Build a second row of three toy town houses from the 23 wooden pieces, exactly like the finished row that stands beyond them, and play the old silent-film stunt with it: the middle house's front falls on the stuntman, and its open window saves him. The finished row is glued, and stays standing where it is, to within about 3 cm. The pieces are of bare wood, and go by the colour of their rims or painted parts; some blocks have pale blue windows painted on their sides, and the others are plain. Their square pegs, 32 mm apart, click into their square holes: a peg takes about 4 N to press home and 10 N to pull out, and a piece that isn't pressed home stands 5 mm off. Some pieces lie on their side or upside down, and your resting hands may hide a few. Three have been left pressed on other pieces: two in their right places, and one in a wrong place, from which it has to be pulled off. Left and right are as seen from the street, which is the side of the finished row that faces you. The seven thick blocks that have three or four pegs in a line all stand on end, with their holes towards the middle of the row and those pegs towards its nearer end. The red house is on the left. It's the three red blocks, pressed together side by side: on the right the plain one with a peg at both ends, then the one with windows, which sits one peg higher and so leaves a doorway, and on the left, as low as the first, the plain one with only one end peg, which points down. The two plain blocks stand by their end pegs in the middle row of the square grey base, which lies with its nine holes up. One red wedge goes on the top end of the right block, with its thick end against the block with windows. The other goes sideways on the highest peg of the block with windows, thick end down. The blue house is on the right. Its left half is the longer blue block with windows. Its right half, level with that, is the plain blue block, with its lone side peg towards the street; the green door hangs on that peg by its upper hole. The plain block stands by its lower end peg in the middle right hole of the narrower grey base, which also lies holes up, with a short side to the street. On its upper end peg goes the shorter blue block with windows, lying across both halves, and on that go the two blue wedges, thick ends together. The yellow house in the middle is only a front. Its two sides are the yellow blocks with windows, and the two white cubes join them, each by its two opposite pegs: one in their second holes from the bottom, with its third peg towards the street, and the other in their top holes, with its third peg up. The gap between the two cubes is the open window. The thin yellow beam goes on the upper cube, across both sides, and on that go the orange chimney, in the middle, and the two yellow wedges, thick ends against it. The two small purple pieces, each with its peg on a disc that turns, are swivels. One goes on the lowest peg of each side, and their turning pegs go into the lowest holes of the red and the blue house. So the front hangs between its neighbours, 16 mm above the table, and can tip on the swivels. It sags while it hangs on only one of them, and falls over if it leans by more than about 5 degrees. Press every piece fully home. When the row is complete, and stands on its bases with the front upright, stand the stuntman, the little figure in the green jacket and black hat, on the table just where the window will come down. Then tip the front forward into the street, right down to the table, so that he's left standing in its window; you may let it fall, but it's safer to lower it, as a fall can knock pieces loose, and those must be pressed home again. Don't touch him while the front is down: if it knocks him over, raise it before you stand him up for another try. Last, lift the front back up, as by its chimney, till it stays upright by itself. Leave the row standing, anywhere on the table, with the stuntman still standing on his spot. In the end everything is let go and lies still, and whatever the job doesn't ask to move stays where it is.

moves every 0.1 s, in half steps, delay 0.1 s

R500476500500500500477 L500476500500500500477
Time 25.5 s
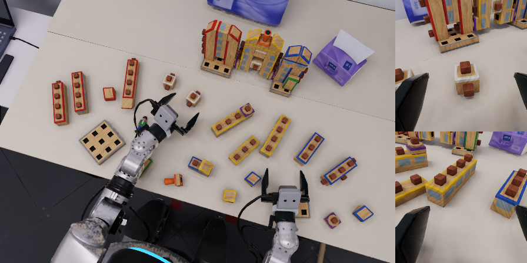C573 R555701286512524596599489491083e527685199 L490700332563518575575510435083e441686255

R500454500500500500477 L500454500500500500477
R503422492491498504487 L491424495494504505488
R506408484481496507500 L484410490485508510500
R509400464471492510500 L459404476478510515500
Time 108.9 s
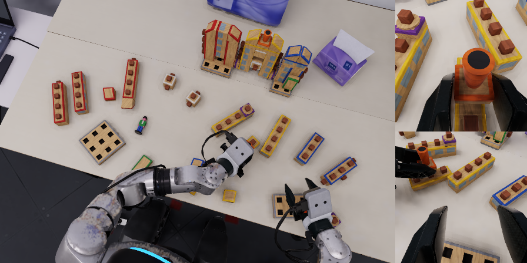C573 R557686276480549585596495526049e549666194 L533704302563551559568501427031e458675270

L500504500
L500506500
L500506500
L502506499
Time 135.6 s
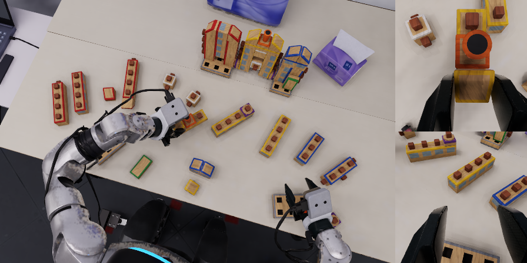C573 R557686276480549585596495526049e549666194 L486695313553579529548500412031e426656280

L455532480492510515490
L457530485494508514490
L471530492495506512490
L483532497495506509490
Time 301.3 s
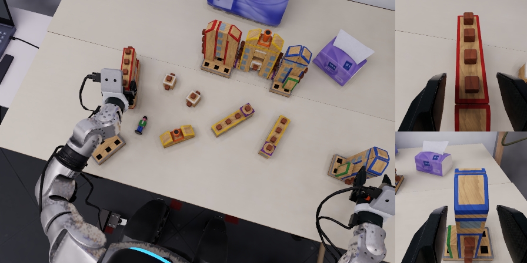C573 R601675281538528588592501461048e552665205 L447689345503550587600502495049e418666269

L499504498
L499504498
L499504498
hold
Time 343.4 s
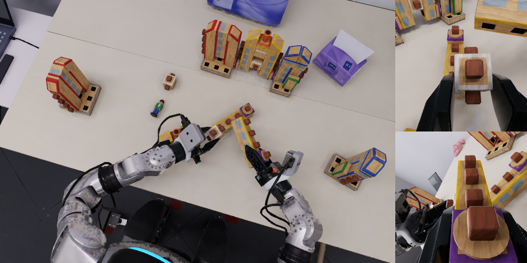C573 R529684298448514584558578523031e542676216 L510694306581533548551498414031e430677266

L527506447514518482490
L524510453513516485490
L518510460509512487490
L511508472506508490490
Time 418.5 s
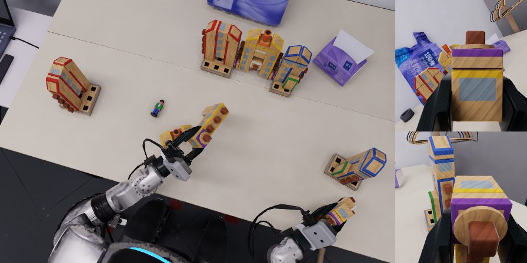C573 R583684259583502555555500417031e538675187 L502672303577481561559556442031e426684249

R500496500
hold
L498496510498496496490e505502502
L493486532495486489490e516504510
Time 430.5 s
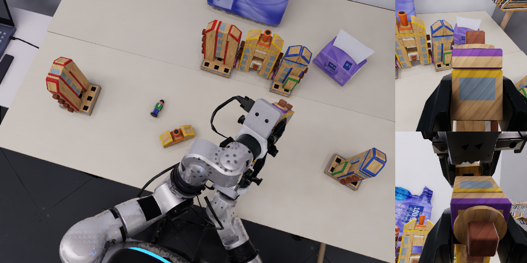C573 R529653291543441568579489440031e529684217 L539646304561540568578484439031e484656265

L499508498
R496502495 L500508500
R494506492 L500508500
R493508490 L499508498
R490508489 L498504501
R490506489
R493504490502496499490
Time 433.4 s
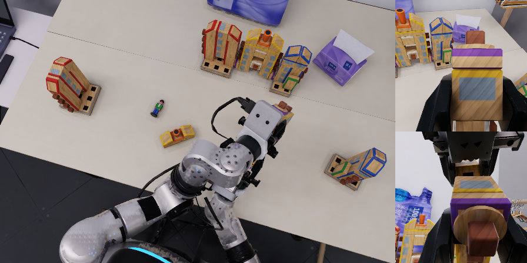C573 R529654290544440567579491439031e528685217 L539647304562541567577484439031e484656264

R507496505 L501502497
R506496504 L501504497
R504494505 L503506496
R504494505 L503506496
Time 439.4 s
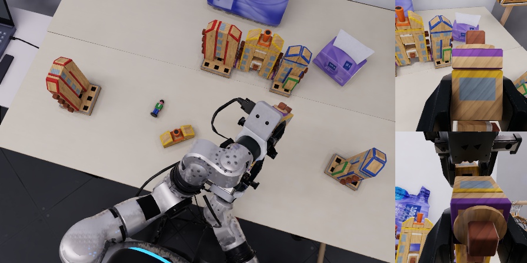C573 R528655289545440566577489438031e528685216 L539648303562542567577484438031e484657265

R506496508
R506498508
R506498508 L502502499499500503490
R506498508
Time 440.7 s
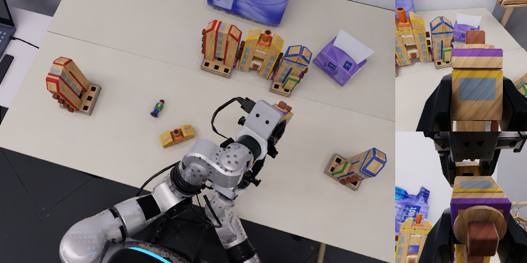C573 R529654291545440566577489437031e528684217 L539647304561542567578484439031e484656265

R504496503 L501508497
R500500500 L502506499
R498504496 L500504500
R496506495
R496504493
R496502491
R496500493
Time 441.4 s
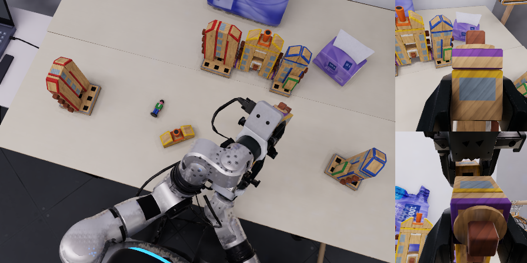C573 R529655290545440566577489437031e528685217 L539648303561543567577485438031e484656265

R499498498
R501498502
R502498504
R503496505
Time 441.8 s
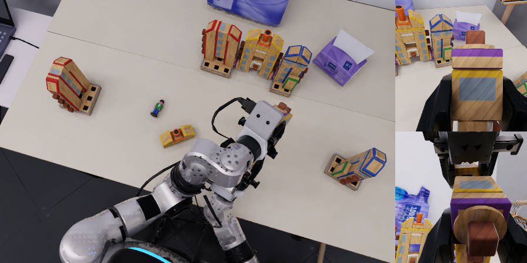C573 R529655290545440566577490437031e528685216 L539648303561543566577485438031e484656265

R503496505
R505498506
R504496505 L500504500
R504496505 L500506500
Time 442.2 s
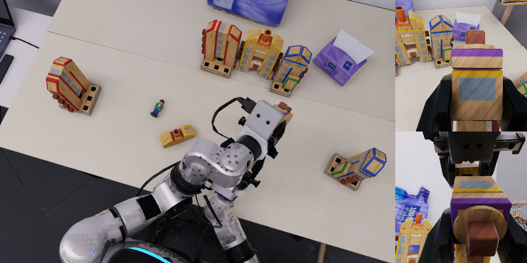C573 R529654290545440566577489437031e528685217 L539648303561543567577485439031e484656265

R505496506 L501508497
R504494505 L499508498
R504494503 L500508500
R504494503 L500508500
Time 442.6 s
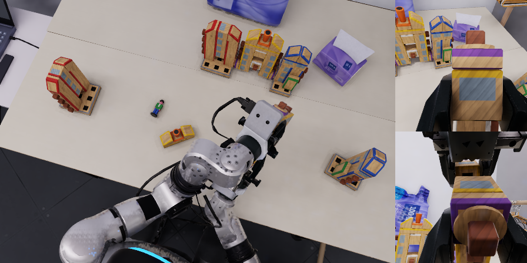C573 R529654290545440566577489437031e528685217 L539648304561542567578484439031e484656265

R504494503 L500508500
R503496501 L499508498
R503496501 L501508497
R503496501 L499508498
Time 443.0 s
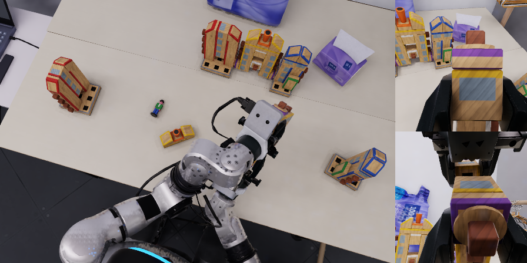C573 R529654291545441566577489437031e528685217 L539647304561542567578484439031e484656265

R503496501 L501508497
R498500496 L501508497
R496504491 L501508497
R493506490 L501508497
R492506488 L500506500
R491504491
R488504488501498502490
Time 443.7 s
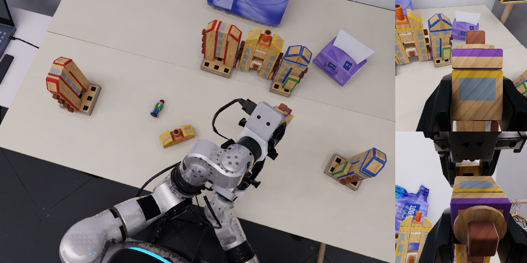C573 R529655290546441566577489437031e528685216 L539649303562543566577485438031e484657265

R485506487500496504490
R487506486498494505490 L498496501
R489506492 L500496500
R494504496 L498496501
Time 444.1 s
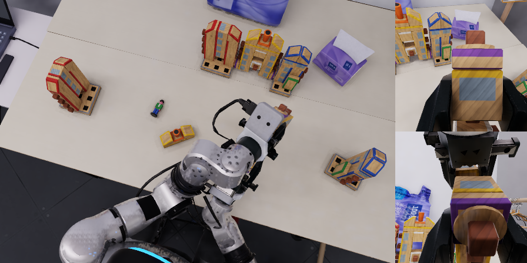C573 R528655288546441567578491439031e528685215 L539649303561543566577485438031e484657265

R496506500 L498496501
R496506500
R497506499
R497506499
R497504499
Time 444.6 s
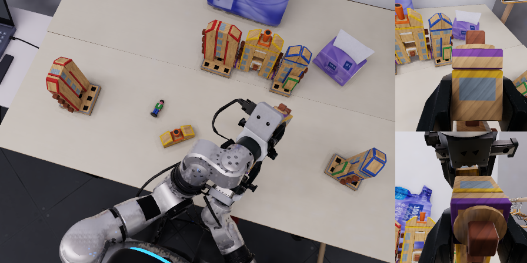C573 R527656288545441567579491439031e528685214 L539649303561543566577485438031e484657265

hold
hold
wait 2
R504500505497504499490
R509498509496506497490
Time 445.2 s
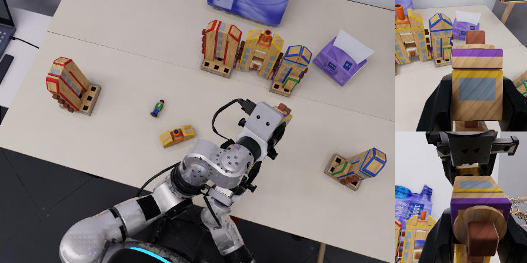C573 R527656288545442568579491439031e527685214 L539649303561543566577485438031e484657265

R509498509496506497490
R508496507
R505498506
R505496506
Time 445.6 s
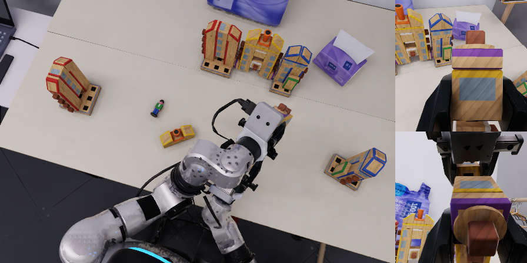C573 R528656289546442568577488438031e528685215 L539649303561543566577485438031e484657265

R505496506
R505496506
R506494508
R505496506 L502500499500502500490
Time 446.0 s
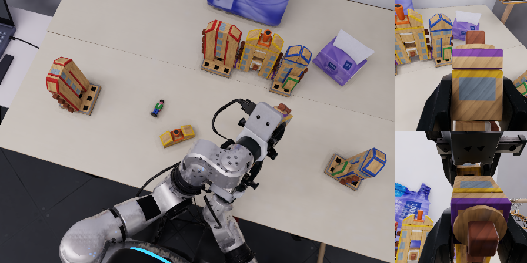C573 R528655289546442568577488438031e528685216 L539649303561543566577485438031e484657265

R507496505 L502502499
R507496505 L503504496498504501490
R505494506 L501504497
R504496505 L501506497
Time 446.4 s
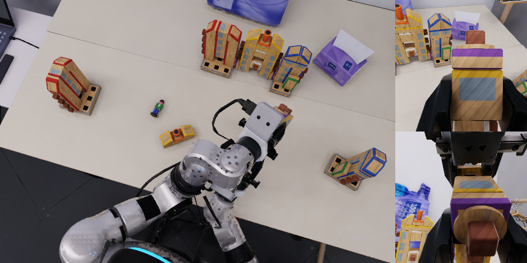C573 R529655290546442568577488438031e528685216 L539649303562543566577485438031e484657265

R505496502 L503504496
R505496502 L503504496
R505496502 L503506496
R505496502 L503504496
R505496502 L501504497
R505496502 L501506497
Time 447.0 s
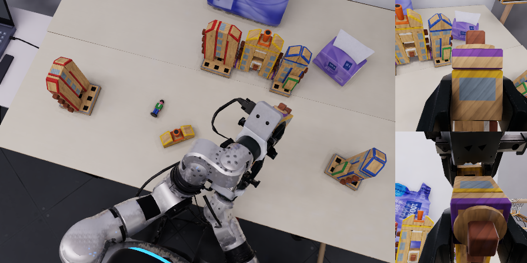C573 R529655290545443568578488438031e528685216 L539649303562543566577484438031e484657265

R504496500 L501506497
R504496500 L501506497
R501500497 L500504500
R497504495 L500500500501500502490
R496506495
R496506493
R492502488
R493500490
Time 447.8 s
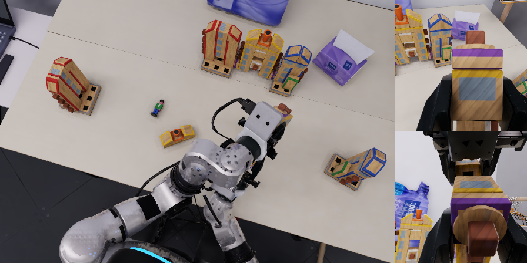C573 R529656290547443568577489437031e528685216 L539649303562543566577485438031e484657265

R495496494
R497498499
R498496501
R501496502
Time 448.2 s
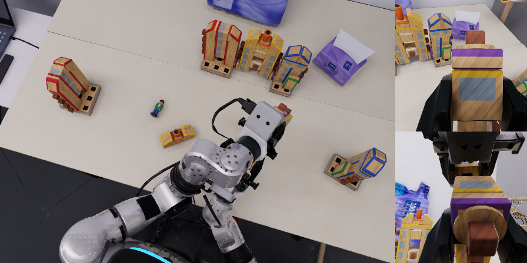C573 R529655289547443568577489437031e527685216 L539649303562543566577485438031e484657265

R502496504
R502496504 L500502500
R503498505
R502500504 L502504499
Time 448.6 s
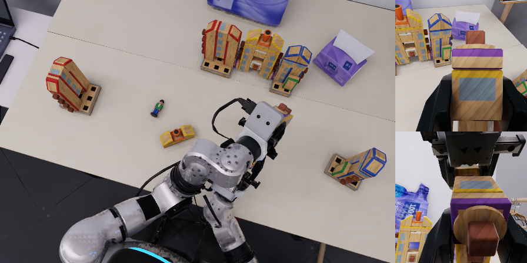C573 R529654290547443567577489437031e528685216 L539649303562543566577485438031e484657265

R502498504 L501506497498502501490
R502498504 L501508497
L499508498
L499506498
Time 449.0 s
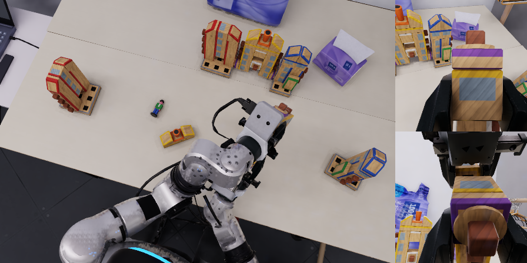C573 R529654290547443567577489437031e528685216 L539648303562543566577485438031e484657265

L501508497
L501508497
L501506497
L501508497
L501508497
R500512496499500498490 L501508497
R498526492496500497490 L501508497
R497532488 L501506497
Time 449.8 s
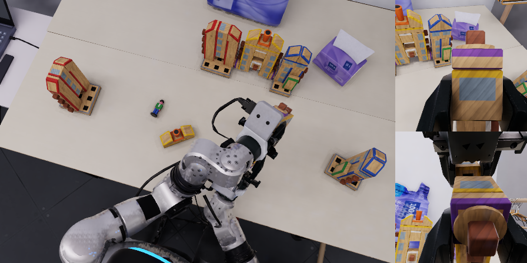C573 R529655290546443568577488437031e528685216 L539649303562543566577485438031e484657265

R494530487
R493524490498500496490
R495520494
R496520495
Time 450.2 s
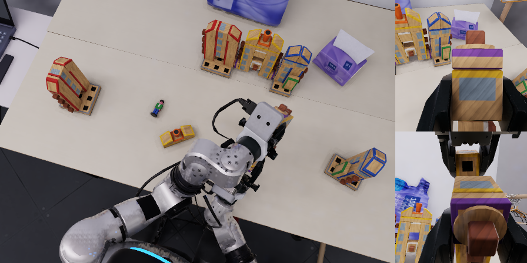C573 R529660289546444569577487437031e528685214 L539649303562543565576485437031e484657265

R496520495496498497490
R495522494
R495520494
R496514495
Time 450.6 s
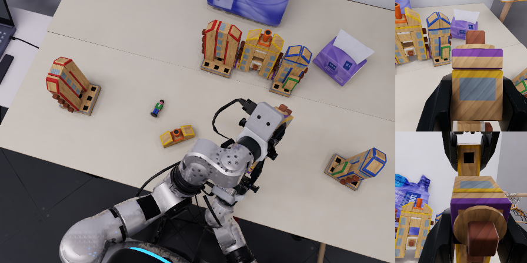C573 R530663288546445570577485438031e528685214 L539649303562544565576485437031e484657265

R496508495
R494506496
R494504496
R494504496
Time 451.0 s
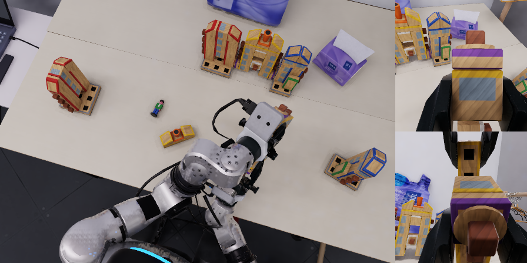C573 R530664288546445570577485438031e528685214 L539649303562544565576485437031e484657265

R496504495
R496502497
hold
hold
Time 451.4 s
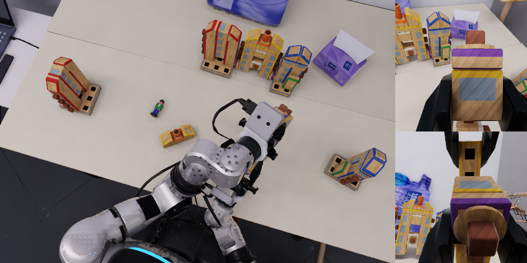C573 R529664288545445570577484438031e528685213 L539649303562544565576485437031e484657265

hold
R498482501
R495464503500502500490
R495458504
R500462504
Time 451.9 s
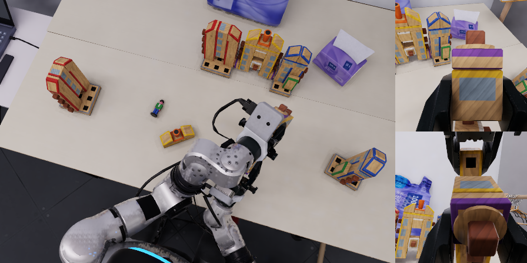C573 R528661288545444570577484438031e528685213 L539649303562544565576485437031e484657265

R500476504
R502490504
R504498503
R504498503
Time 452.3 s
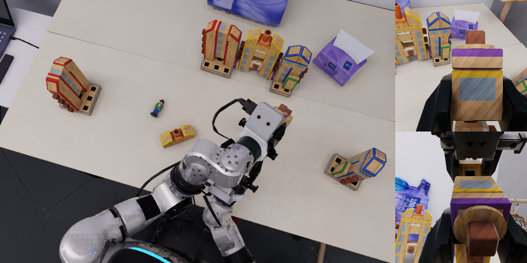C573 R528657288545444569576483437031e528685214 L539649303562544565576485437031e484657265

hold
hold
hold
hold
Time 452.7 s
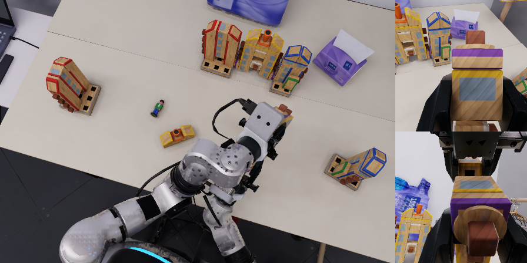C573 R528657289545444570576484437031e528685214 L539649303562544565576485437031e484657265

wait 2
R501498502
R502496504502500499490
R503496505
R503498505
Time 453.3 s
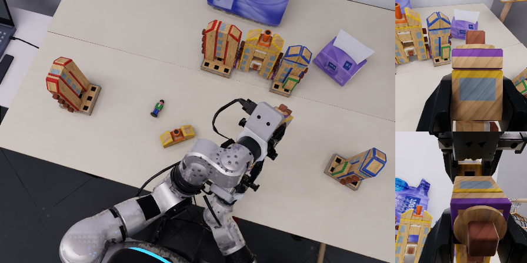C573 R528656289545444569576484437031e528685214 L539649303562544565576485437031e484657265

R503500505
R503498505
R504498505 L500502500
R504500505 L500504500
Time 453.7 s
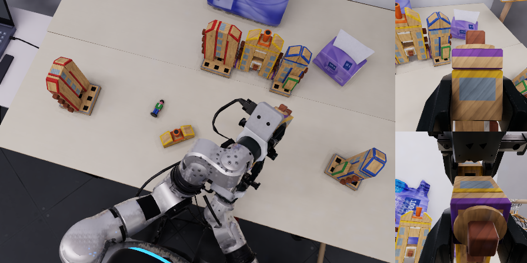C573 R529656290545443569576484437031e528685215 L539649303562544565576485437031e484657265

R504500505 L501504497499500503490
R504500505 L501504497
R504498505 L501504497
R504498503 L503504496
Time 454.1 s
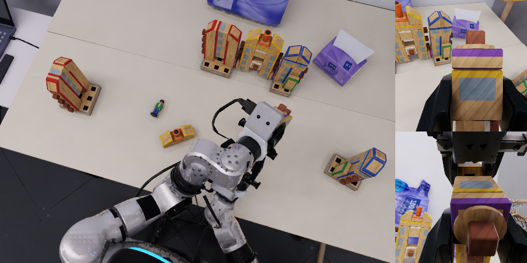C573 R529656290545444569577484438031e528685215 L539650303561544565577485438031e484657265

R505498502 L503504496
R505498502 L503502496
R504496503 L503502496
R504496503 L501502497
R504498503 L501504497
R505498502 L502504495
R499500498 L501500497
